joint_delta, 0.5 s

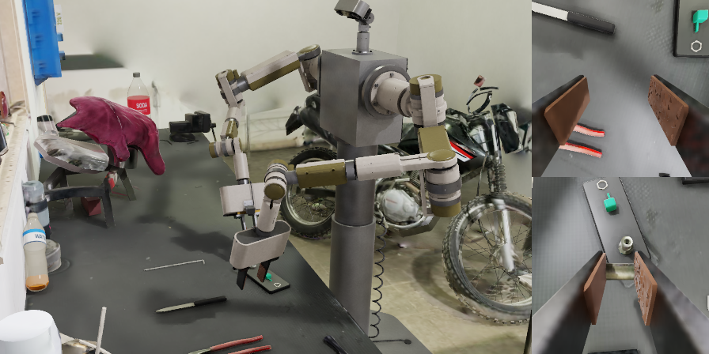R joints -22 92 -64 83 51 -24, 433 152 86, 4 54 -84, 100 -7 0, 24. L joints 12 30 -89 -100 66 50, 528 432 114, 9 -33 -94, -96 -27 0, 55. Camera 934 1681 874, -32 -88 -34, -94 34 0

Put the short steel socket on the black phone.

R446656733569455336477 L500501498499500501501
